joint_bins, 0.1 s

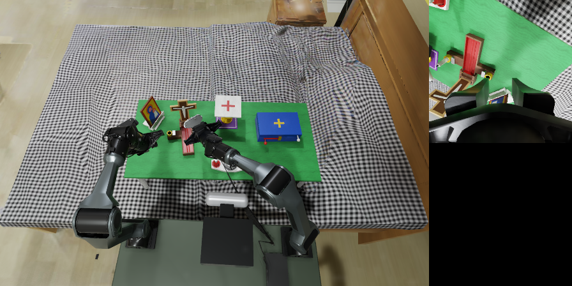R joints 51 122 -92 -54 26 56, 430 104 434, 73 31 -61, -51 84 -19, 12. L joints 2 78 -60 -8 59 -26, 295 274 487, 34 -13 -93, -45 85 -28, 32. Camera -138 21 1347, 47 1 -88, 5 -100 2

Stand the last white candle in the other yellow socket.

125 121 137 126 121 122 14 126 132 125 122 130 125 98
